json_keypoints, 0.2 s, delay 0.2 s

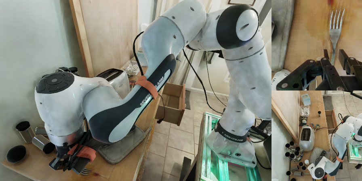R 531 468 319, 15 -2 -99, -1 100 -2, 25. Camera 236 610 795, 36 -76 -54, -89 -45 5
{"arm": {"points": [513.2, 470.6, 438.2, 530.9, 445.8, 319.9, 530.4, 491.1, 319.0]}}

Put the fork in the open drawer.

{"arm": {"points": [509.5, 468.4, 422.3, 528.8, 446.2, 303.8, 528.0, 491.4, 303.8]}}
